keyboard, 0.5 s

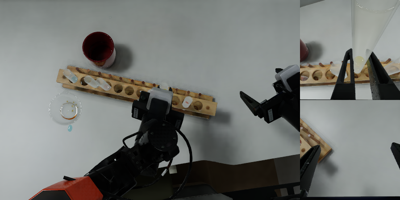R 255 767 168, -42 63 66, 85 1 53, 94. L 32 748 147, 25 40 88, 96 -2 -26, 17. Camera 935, 0 99 17, 100 0 0

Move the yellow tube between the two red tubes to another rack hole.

L> a17 r1 s44 i10 q2 l1 x15
